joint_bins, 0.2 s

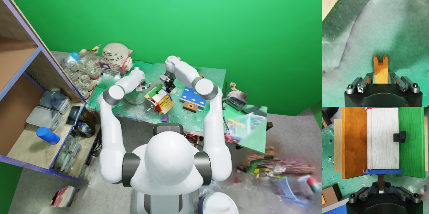R joints 35 87 -98 41 34 16 -74, 620 -51 96, -7 7 -99, 71 70 0, 12. L joints -28 -78 107 -42 28 -33 22, 743 167 13, 37 1 -93, -4 100 0, 33. Camera -128 30 1247, 48 -2 -88, -2 -100 1

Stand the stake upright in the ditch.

128 128 128 128 128 128 128 0 128 128 128 126 128 131 130 44
